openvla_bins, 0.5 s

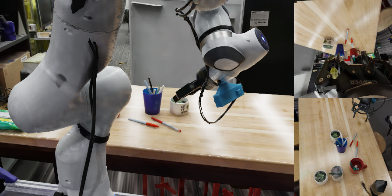R 124 -6 1011, -52 44 73, -70 28 -66, 87. Camera 529, 0 -92 -38

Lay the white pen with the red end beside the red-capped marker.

129 128 128 128 129 129 254
